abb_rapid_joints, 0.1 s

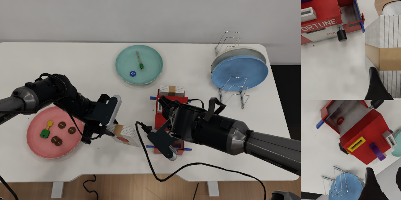R joints 56 89 -57 -31 53 -61, 248 -90 242, 43 -5 -90, 66 70 28, 34. L joints -19 97 -51 -40 52 115, 237 98 182, -14 -50 -85, -95 30 -2, 28. Camera -2 1 854, 44 -2 -90, -1 -100 2
T_ROB_R: MoveAbsJ [56.3,88.9,-57.1,-30.9,52.6,-60.7], vmax, fine, tool0;
T_ROB_R: g_MoveTo 33.7;
T_ROB_L: MoveAbsJ [-19.5,97.5,-51.3,-40.4,52.2,115.0], vmax, fine, tool0;
T_ROB_L: g_MoveTo 27.9;

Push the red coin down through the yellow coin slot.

T_ROB_R: MoveAbsJ [54.4,87.4,-59.6,-30.2,52.8,-52.3], vmax, fine, tool0;
T_ROB_R: g_MoveTo 34.3;
T_ROB_L: MoveAbsJ [-19.4,97.9,-51.2,-40.7,52.5,115.5], vmax, fine, tool0;
T_ROB_L: g_MoveTo 16.9;
